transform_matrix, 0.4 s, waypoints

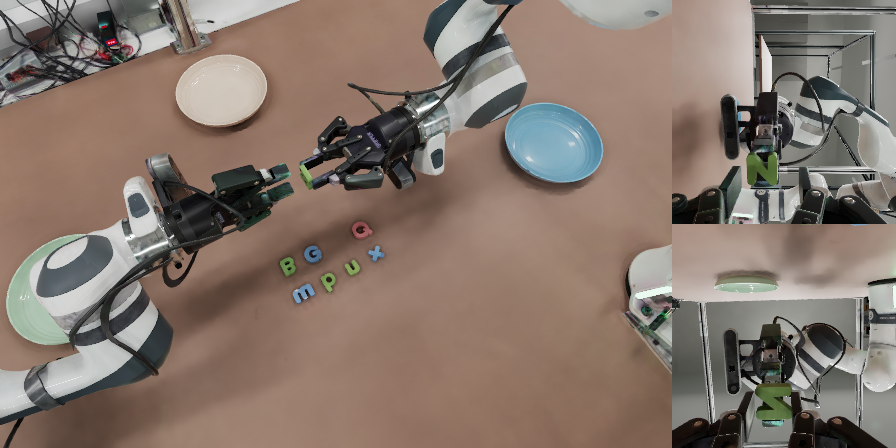R 411 -34 194, -2 100 0, -100 -2 2, 31. L 414 14 203, 2 -100 1, 0 1 100, 47. Camera 89 106 759, 37 -21 -91, -48 -88 1
right matrix: -0.019 -1.000 -0.020 0.411 -0.004 -0.020 1.000 -0.034 -1.000 0.019 -0.004 0.194; gripper: 0.031
left matrix: 1.000 -0.001 0.019 0.414 0.019 0.009 -1.000 0.014 0.000 1.000 0.009 0.203; gripper: 0.047

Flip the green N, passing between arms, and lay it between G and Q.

right matrix: -0.008 -1.000 -0.010 0.411 -0.001 -0.010 1.000 -0.035 -1.000 0.008 -0.001 0.201; gripper: 0.000
left matrix: 1.000 0.003 0.017 0.411 0.017 0.001 -1.000 0.016 -0.003 1.000 0.001 0.202
